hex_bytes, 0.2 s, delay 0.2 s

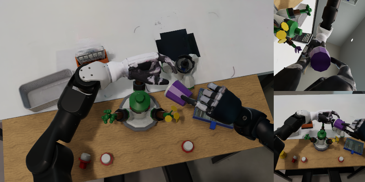R 122 734 250, -90 14 41, -25 -94 -24, 42, tips 1 89 169, 0 148 180, -12 94 122, -29 102 125, -46 105 121. L 87 733 312, 78 -8 -62, 62 0 79, 27, tips -3 105 158, -3 158 162, 11 110 106, 31 106 108, 49 108 108. Camera 1005, 0 94 35, 100 0 0

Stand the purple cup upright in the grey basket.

8047FE7FC800800800FFF800800800800800800800800800800800800800800800800800800800800800B88800800800800800800800800800800800800800800800
